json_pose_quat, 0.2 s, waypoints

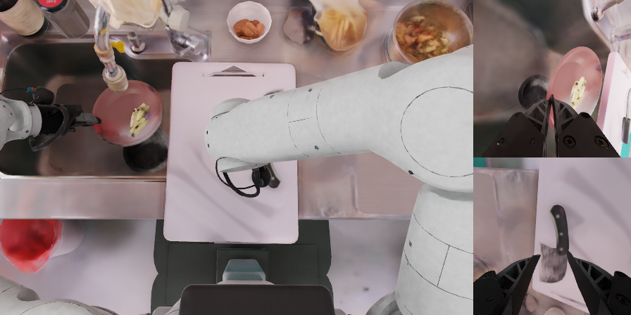R 320 -51 110, 16 -26 -95, -12 95 -28, 50. L 423 386 6, 26 -51 -82, 21 -80 57, 3. Camera 140 11 861, 21 1 -98, 1 -100 -1
{"right": {"position": [0.320, -0.051, 0.110], "rotation": [0.070, -0.071, 0.986, -0.135], "gripper": 0.050}, "left": {"position": [0.423, 0.386, 0.006], "rotation": [0.286, 0.943, 0.139, 0.095], "gripper": 0.003}}

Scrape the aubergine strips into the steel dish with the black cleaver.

{"right": {"rotation": [0.070, -0.071, 0.986, -0.134], "gripper": 0.051}, "left": {"position": [0.409, 0.389, 0.049], "rotation": [0.286, 0.943, 0.138, 0.098], "gripper": 0.000}}
